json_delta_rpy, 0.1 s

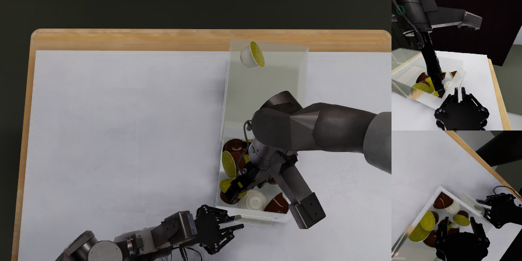R 330 -92 69, -21 17 -96, -50 83 25, 58. L 266 -73 74, 26 -93 -26, -96 -27 0, 9. Camera 98 4 1235, 29 0 -96, 0 -100 0

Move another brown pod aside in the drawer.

{"right": {"position": {"x": -2.9, "y": -9.6, "z": 2.1}, "rotation": {"roll": -4.3, "pitch": 1.0, "yaw": 0.2}, "grip": 0.81}, "left": {"grip": 0.00}}
